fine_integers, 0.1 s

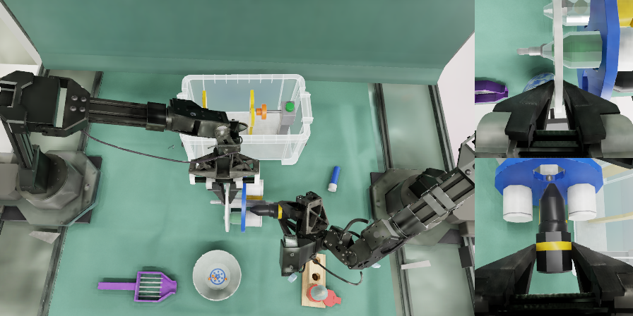R -57 -115 109, 55 60 -58, 71 3 70, 36. L -30 14 123, -41 -7 -91, 2 -100 7, 6. Camera -281 -12 924, 40 1 -92, 5 -100 1
-5695,-11548,10933,16041,21836,13787,3581,-3020,1401,12264,30024,85,-6448,587

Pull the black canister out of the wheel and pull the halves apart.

-5919,-13008,11065,16000,21957,13804,0,-3020,1401,12264,30024,85,-6448,0
